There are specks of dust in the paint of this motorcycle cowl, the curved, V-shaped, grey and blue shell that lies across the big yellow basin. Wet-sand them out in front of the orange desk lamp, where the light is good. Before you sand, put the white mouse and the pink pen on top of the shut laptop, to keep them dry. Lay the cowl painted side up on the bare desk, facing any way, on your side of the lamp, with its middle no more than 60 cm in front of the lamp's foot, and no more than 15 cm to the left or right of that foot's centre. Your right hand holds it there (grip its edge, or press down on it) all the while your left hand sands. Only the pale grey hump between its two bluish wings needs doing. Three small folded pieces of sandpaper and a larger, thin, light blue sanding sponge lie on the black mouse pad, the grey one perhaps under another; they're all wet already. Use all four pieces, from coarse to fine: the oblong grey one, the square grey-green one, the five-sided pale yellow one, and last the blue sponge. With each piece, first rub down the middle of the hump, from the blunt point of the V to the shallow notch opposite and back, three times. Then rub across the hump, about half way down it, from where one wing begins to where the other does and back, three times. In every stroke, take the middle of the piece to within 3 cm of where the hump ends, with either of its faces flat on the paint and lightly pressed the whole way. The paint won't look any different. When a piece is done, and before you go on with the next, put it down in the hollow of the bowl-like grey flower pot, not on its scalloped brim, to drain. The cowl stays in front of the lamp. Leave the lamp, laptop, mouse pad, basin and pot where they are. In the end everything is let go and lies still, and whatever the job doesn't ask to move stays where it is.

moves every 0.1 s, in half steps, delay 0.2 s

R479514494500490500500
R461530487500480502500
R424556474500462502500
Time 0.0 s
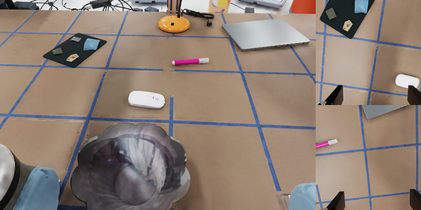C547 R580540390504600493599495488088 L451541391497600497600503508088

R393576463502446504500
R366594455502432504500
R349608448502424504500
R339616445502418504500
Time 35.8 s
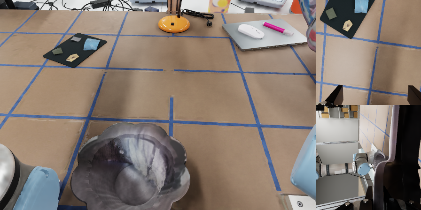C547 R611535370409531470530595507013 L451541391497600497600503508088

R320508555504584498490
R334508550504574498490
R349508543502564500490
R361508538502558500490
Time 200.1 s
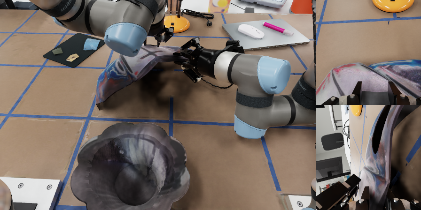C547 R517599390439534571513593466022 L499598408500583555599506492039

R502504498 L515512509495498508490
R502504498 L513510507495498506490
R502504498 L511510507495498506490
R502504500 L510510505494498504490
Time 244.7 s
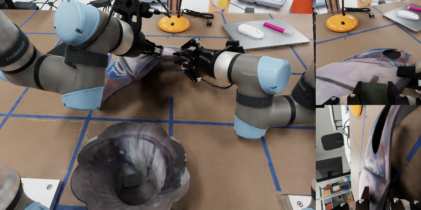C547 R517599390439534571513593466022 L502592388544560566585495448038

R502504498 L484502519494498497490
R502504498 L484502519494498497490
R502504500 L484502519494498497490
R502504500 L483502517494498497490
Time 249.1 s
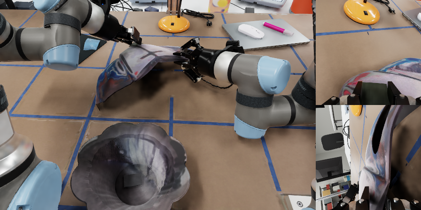C547 R517599390439534571513593466022 L485599412555567551582468453038

R502504500 L487506517489500493490
R502504500 L487508517489498493490
R502504500 L487508515489498493490
R502504498 L487508515489498493490
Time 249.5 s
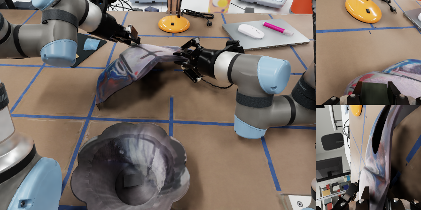C547 R517599390439534571513593466022 L484600414557567548581463455038

R502504498 L489506513492498495490
R502504498 L489508513492500495490
R502504498 L491508511494500495490
R502504500 L491508511494500495490
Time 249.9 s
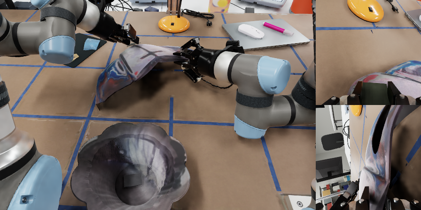C547 R517599390439534571513593466022 L483601416559568545580459457038

R502504500 L491508511494500495490
R502504500 L491506511494500495490
R502504500 L491506509496500496490
R502504498 L491504509496498498490
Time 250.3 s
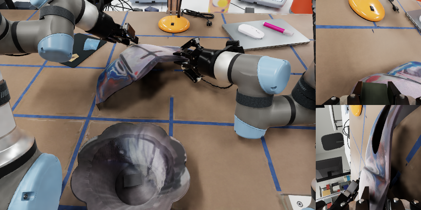C547 R517599390439534571513593466022 L482601417560567543579456458038

R502504498 L493504507496498498490
R502504498 L493504507
R502504500 L493504509496500496490
R502504500 L493504509
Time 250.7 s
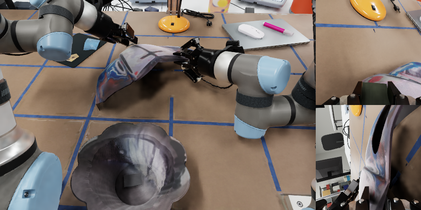C547 R517599390439534571513593466022 L482602418561567542579454459038

R502504500 L493504509496500496490
R502504500 L493504509
R502504498 L495504506
R502504498 L495504506496500498490
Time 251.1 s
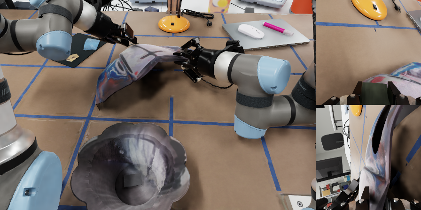C547 R517599390439534571513593466022 L481603418562567540578452460038

R502504498 L495504506
R502504498 L493504507496500498490
R502504500 L493504507
R502504500 L493504507498498498490
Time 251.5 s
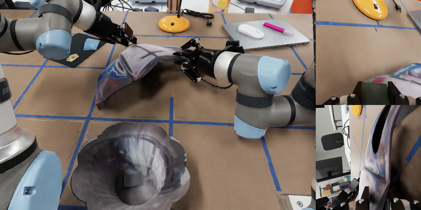C547 R517599390439534571513593466022 L481603419563567539578451460038

R502504500 L494504504
R502504500 L494502504
R502504498 L496502504
R502504498 L496500502
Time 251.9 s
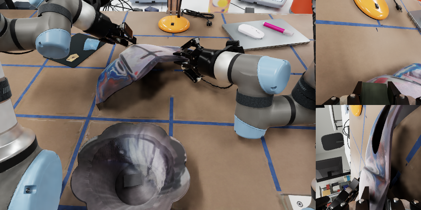C547 R517599390439534571513593466022 L480604419563567539577450461038

R502504498 L496500502
R502504498 L496500502
R502504500 L496500502
R502504500 L496500502
R502504500 L496500502
R502504498 L496500502
R502504498 L496500502
R502504498 L496500502
R502504498 L498498500496500498490
R502504500 L500494498494500497490
R502504500 L503490494494500497490
R502504500 L505486490
R502504500 L511482485500500500490
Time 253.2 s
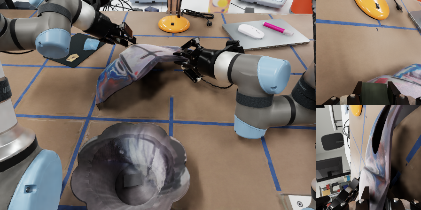C547 R517599390439534571513593466022 L480604419563567538577449462038

R502504498 L513480483504500502490
R502504498 L514480479510500505490
R502504498 L514482479515500509490
R502504498 L514482479517500511490
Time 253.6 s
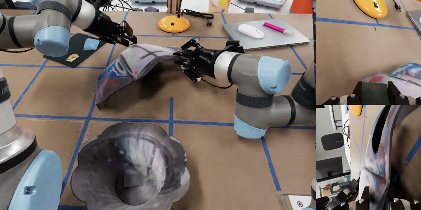C547 R517599390439534571513593466022 L481602418564567537577448463038

R502504500 L516484479517500513490
R502504500 L516484477517500513490
R502504500 L516484477519500512490
R502504498 L514488481515500509490
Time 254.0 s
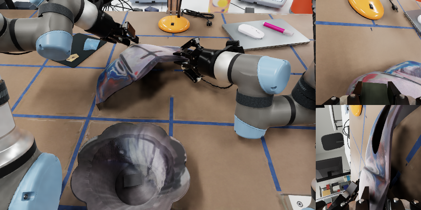C547 R517599390439534571513593466022 L483600415561568541579454460038

R502504498 L514488479515500509490
R502504498 L514488479513500509490
R502504500 L512490481511500507490
R502504500 L512490481511500507490
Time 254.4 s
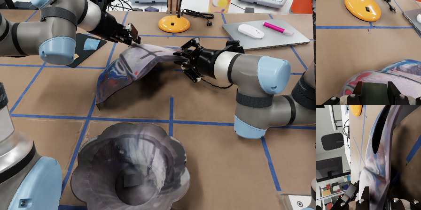C547 R517599390439534571513593466022 L485599413558567546581460457038

R502504500 L514490479511502507490
R502504498 L512490481511502507490
R502504498 L514490479511502507490
R502504498 L516490477511500507490
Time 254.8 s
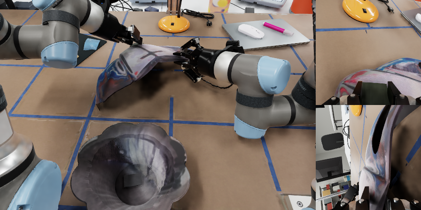C547 R517599390439534571513593466022 L486598411556567549582465455038

R502504500 L516490477511500507490
R502504500 L516490477509500507490
R502504500 L518490474509500507490
R502504498 L518490474509500507490
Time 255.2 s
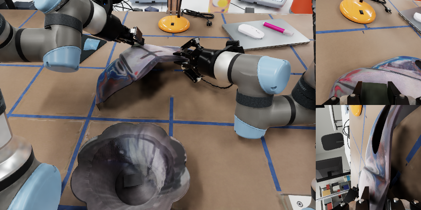C547 R517599390439534571513593466022 L488597408554566552583469453038

R502504498 L514492477508500505490
R502504498 L514492477508500505490
R502504498 L514492477508500505490
R502504500 L516492475508500505490
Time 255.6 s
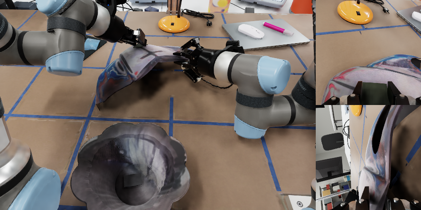C547 R517599390439534571513593466022 L490596406552566554584473452038

R502504500 L516492477506500505490
R502504500 L516492477506500505490
R502504500 L516492477506500505490
R502504498 L518492474506500505490
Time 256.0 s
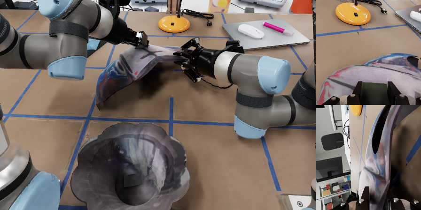C547 R517599390439534571513593466022 L492595403551565556584477451038

R502504498 L516492477506500503490
R502504498 L516492475506500503490
R502504498 L516492475506500503490
R502504500 L518492474
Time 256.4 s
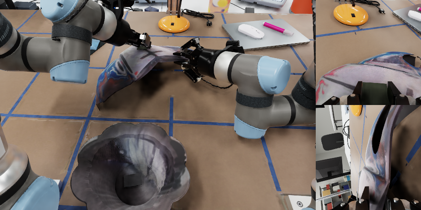C547 R517599390439534571513593466022 L494594400549565558585480451038

R502504500 L518492472
R502504500 L514494479
R502504500 L514494479504500502490
R502504498 L514494479504502504490
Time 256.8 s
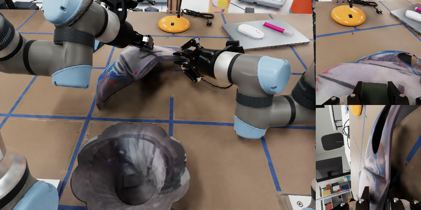C547 R517599390439534571513593466022 L496593397549564559585482450038

R502504498 L516494477504502504490
R502504498 L516494477
R502504498 L514494477506500503490
R502504500 L514494479506500503490
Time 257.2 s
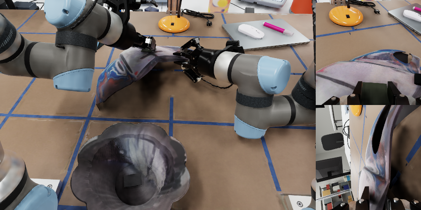C547 R517599390439534571513593466022 L497593395548564560585483450038

R502504500 L512494479506500503490
R502504500 L511494483506500503490
R502504498 L511494483506500503490
R502504498 L509496485506500503490
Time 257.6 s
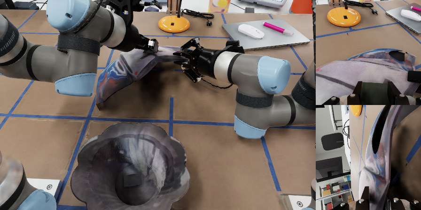C547 R517599390439534571513593466022 L499592392547563561585486449038

R502504498 L509496485506500505490
R502504500 L509496487506500503490
R502504500 L507496489504500504490
R502504500 L507498489504500504490
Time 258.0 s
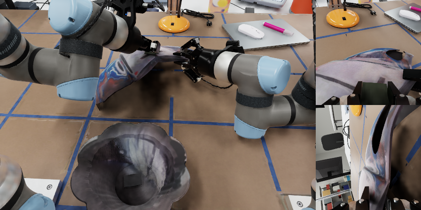C547 R517599390439534571513593466022 L500592390546562563585488449038

R502504498 L505498492
R502504498 L505498492504500504490
R502504498 L505498492
R502504500 L503498492
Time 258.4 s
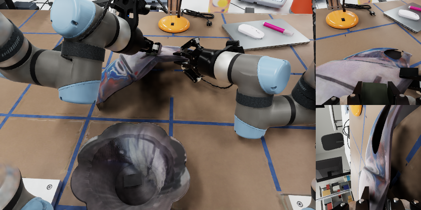C547 R517599390439534571513593466022 L501592389546562564585490449038

R502504500 L503500494504500502490
R502504500 L503500494
R502504500 L503500494
R502504498 L503500494504500502490
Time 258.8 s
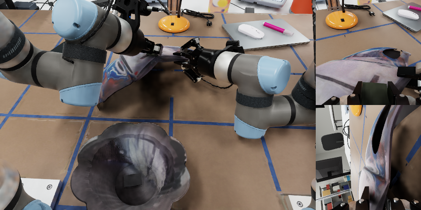C547 R517599390439534571513593466022 L502592388545562565585492448038

R502504498 L505500494
R502504498 L505500492
R502504498 L505500492502500504490
R502504500 L503500494
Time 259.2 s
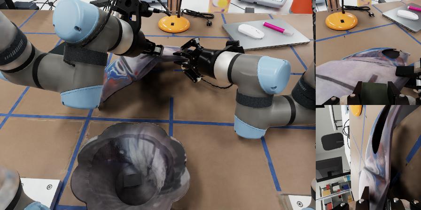C547 R517599390439534571513593466022 L502592388545561566585493448038

R502504500 L502500496
R502504500 L502500496
R502504498
R502504498
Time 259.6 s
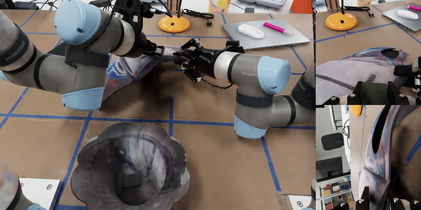C547 R517599390439534571513593466022 L503592387544561566585495448038

R502504498
R502504500
R502504500
R502504500 L500500500
R502504500
R502504498
R502504498
R502504498
R502504498 L498500502502500500490
R502504500 L496498504504500502490
R502504500 L493498509
R502504500 L491498511
R502504500 L489500513
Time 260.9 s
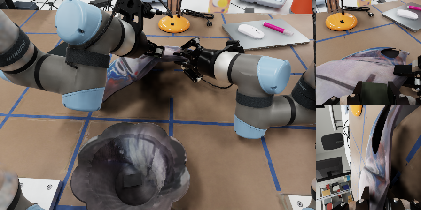C547 R517599390439534571513593466022 L503592387544561566585495448038

R502504498 L487500517500500500490
R502504498 L487500517498500498490
R502504498 L488500519496500496490
R502504498 L488500519494498497490
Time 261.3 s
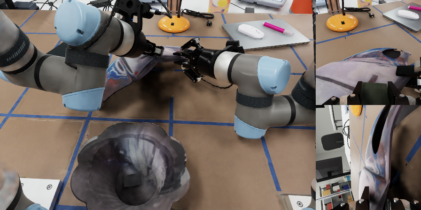C547 R517599390439534571513593466022 L502592388544560567585496448038

R502504500 L486500519494498497490
R502504500 L485500517494498497490
R502504500 L485500517494498497490
R502504500 L485500517494498497490
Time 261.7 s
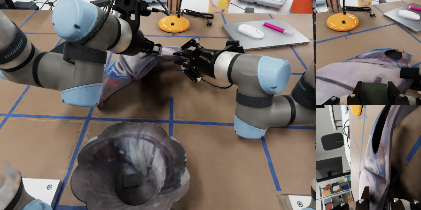C547 R517599390439534571513593466022 L501592390545561565585494448038

R502504498 L485500517494500497490
R502504498 L486502519496500496490
R502504498 L486502519
R502504498 L486502519498500496490
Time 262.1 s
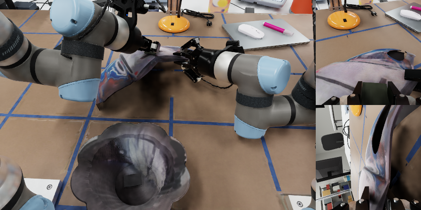C547 R517599390439534571513593466022 L500592391545562564585491448038

R502504500 L485502517
R502504500 L485502517498498498490
R502504500 L485502517
R502504500 L485502517498498498490
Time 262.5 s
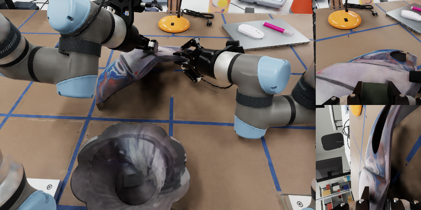C547 R517599390439534571513593466022 L499592393547562563585489448038

R502504498 L488502519
R502504498 L488502519
R502504498 L488502519498500498490
R502504498 L488502519
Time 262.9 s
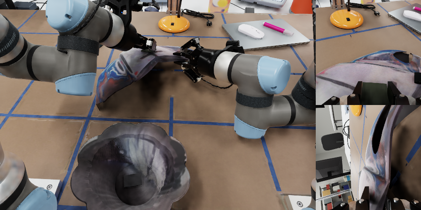C547 R517599390439534571513593466022 L497593395547563563585488449038

R502504500 L487502517
R502504500 L487502517498500498490
R502504500 L486504519
R502504498 L486504519496500498490
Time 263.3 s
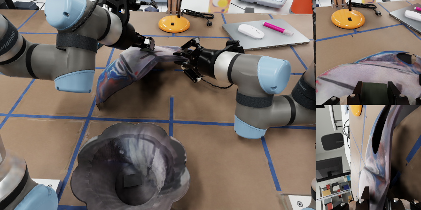C547 R517599390439534571513593466022 L496593397547563562585487449038

R502504498 L484504521
R502504498 L482506524494498499490
R502504500 L480506526494498497490
R502504500 L480506526496498496490
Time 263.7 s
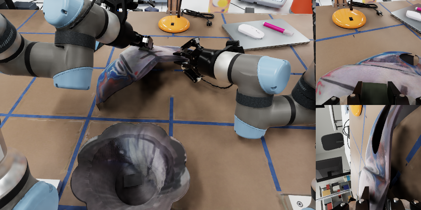C547 R517599390439534571513593466022 L495594399548563561585485449038

R502504500 L480506526496500496490
R502504498 L480506528496500496490
R502504498 L480506528496500496490
R502504498 L482506526
